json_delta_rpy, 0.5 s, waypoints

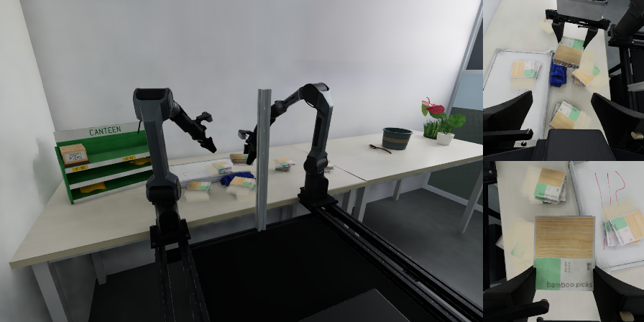R 250 -100 126, 4 41 -91, 98 -17 -3, 69. L 259 77 210, 8 -62 -78, -100 -7 -4, 100. Camera -714 328 519, 86 -36 -36, -38 -93 1

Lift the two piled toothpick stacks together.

{"right": {"position": {"x": -6.9, "y": -0.3, "z": 13.3}, "rotation": {"roll": 1.9, "pitch": -1.9, "yaw": 5.2}, "grip": 0.59}, "left": {"position": {"x": -0.1, "y": -16.6, "z": -2.7}, "rotation": {"roll": -2.1, "pitch": 1.2, "yaw": -5.3}}}
